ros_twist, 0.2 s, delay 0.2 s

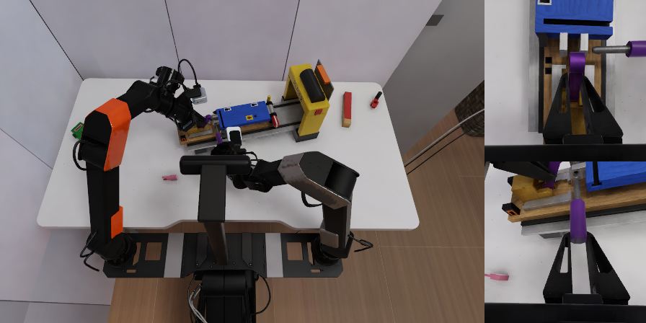R 286 9 99, 80 33 -50, 22 -94 -26, 16. L 377 70 101, 14 -63 -76, -96 -26 4, 12. Camera -178 -37 896, 46 -2 -89, -1 -100 2

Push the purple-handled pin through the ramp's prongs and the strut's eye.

right_twist: {linear: {x: 0.000, y: 0.000, z: 0.000}, angular: {x: 0.00, y: 0.00, z: 0.00}}
right_gripper: {position: 0.000}
left_twist: {linear: {x: 0.000, y: 0.000, z: 0.000}, angular: {x: 0.00, y: 0.00, z: 0.00}}
left_gripper: {position: 0.008}
